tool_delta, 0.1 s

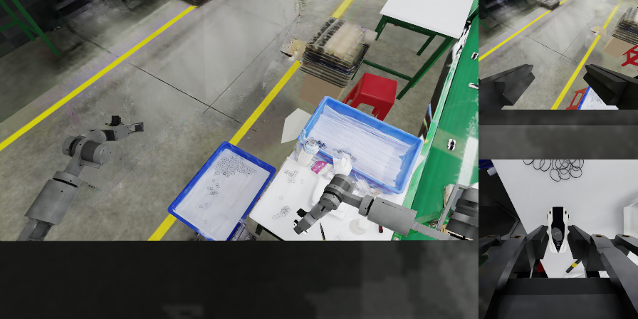R 272 1019 216, -1 100 0, 76 1 65, 29. L -455 779 587, 3 68 73, 100 -3 -2, 74. Base. Camera 1079, 0 88 47, 100 0 0

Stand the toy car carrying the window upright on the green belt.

R496499500500499501496 L500500500500500500500 B500500500
